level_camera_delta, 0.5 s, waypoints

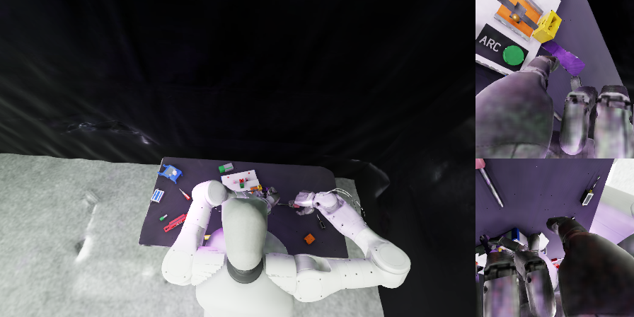R 341 1156 406, -15 98 -10, 58 0 -82, 21, tips -38 -80 198, -34 -106 195, -18 -75 99, 1 -78 91, 19 -87 80. L 220 1232 540, -5 51 86, 99 -8 11, 31, tips -44 76 197, -42 115 198, -17 75 101, 3 76 93, 21 82 84. Camera 1324, 2 85 53, 100 -2 0

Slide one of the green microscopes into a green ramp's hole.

R500500500500500500502t500499500i500500500 L501490486500500500503t500500500i500500500
